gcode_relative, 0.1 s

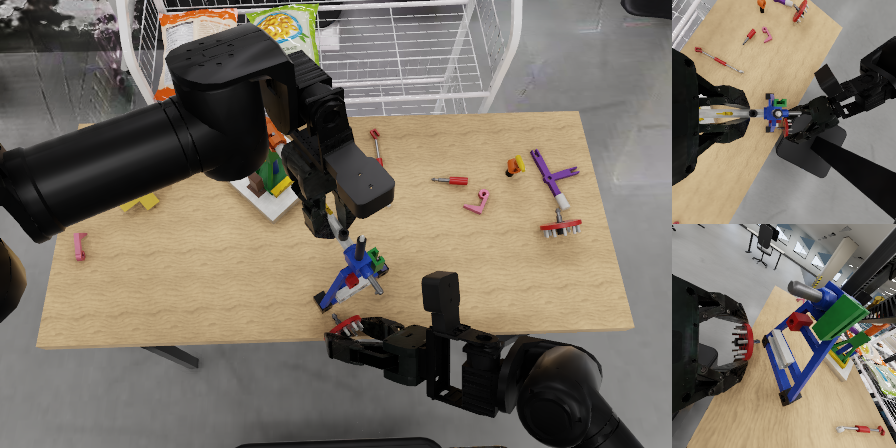R 311 -3 35, 38 71 -60, 40 -71 -59, 66. L 429 -1 177, -22 -12 -97, -52 86 1, 14. Camera 157 10 846, 38 -2 -92, -3 -100 0

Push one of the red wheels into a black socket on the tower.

T1 G91 G1 X0.0 Y0.0 Z0.0 A0.0 B0.0 C0.0 S24.8
T2 G91 G1 X0.0 Y0.0 Z0.0 A0.0 B0.0 C0.0 S0.0
